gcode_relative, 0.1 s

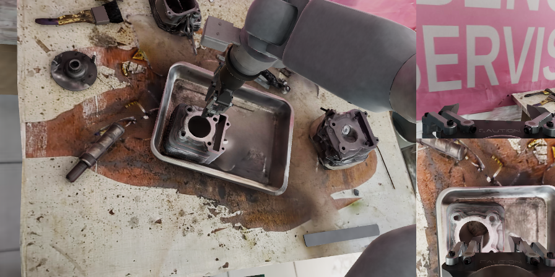R 495 -333 111, 0 0 -100, 94 -34 0, 40. L 419 311 253, 92 -29 -25, -29 -96 1, 101. Camera 146 -2 847, 33 -38 -86, -13 -92 36

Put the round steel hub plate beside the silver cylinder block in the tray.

T1 G91 G1 X1.1 Y0.3 Z2.7 A0.0 B0.0 C0.0 S40.7
